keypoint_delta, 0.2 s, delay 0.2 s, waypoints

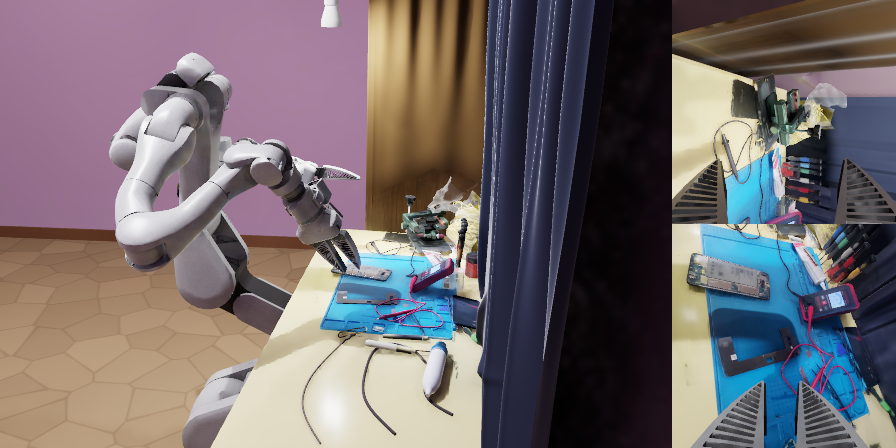R 32 677 1573, 51 82 26, 84 -40 -37, 32. L 36 654 2023, 92 38 -13, 38 -93 -5, 119. Camera 802, 0 34 94, 100 0 0

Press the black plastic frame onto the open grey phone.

R535490509453519479471521509
